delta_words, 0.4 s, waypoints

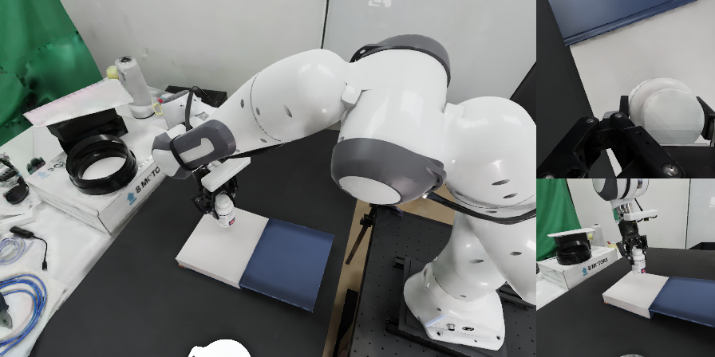R -126 702 508, 23 95 -20, -66 0 -75, 56. Camera 842, 0 75 67, 100 0 0

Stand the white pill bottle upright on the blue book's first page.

R left 3 down 33 away 4 tipaway 0 close 40
